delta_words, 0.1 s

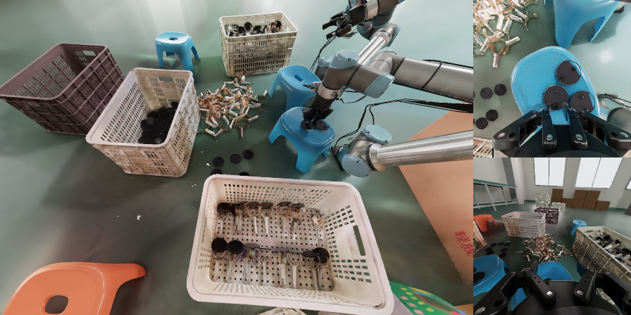R 455 415 1018, -85 52 5, 2 -6 100, 87. L 358 615 572, 0 100 0, 99 0 13, 32. Camera 837, 0 85 52, 100 0 0

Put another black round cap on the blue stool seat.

L left 55 up 35 near 9 cw 10 close 1
